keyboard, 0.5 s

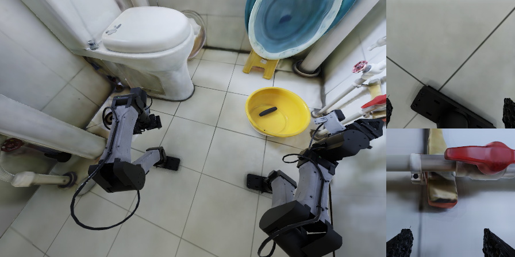R 565 452 197, 91 -6 42, -6 -100 -1, 60. L -290 573 282, -15 99 5, 94 13 31, 93. Camera 734, -9 90 43, 99 10 0

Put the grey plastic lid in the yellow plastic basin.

L> a136 f12 s61 i5 q44 j20
